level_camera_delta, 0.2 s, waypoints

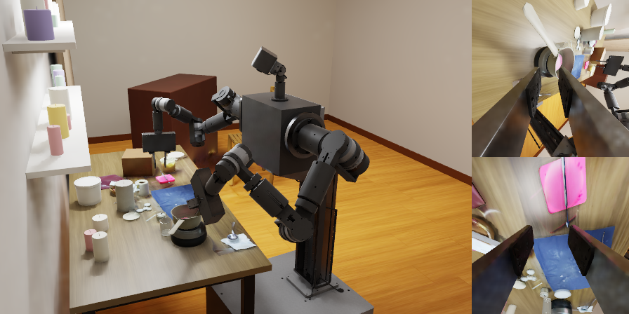R -369 754 1954, 0 100 -7, 97 2 24, 41. L -127 654 1282, -32 72 62, -33 -70 63, 19. Base. Head -32 60. Camera 861, 0 34 94, 100 0 0

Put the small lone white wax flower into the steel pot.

R494500446495516499501 L500500500500500500501 B500500500 E500499
